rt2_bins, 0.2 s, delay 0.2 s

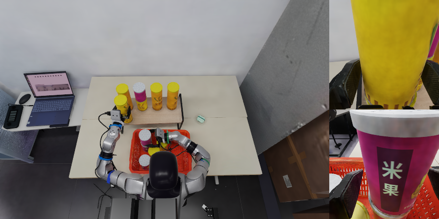R 271 99 148, 0 98 -18, 100 0 1, 76. L 411 223 290, 98 -19 0, -19 -98 -1, 67. Camera -129 11 1174, 50 -2 -86, -3 -100 1

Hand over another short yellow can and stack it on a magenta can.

0 129 109 141 128 128 127 19 107 128 129 130 128 113 88
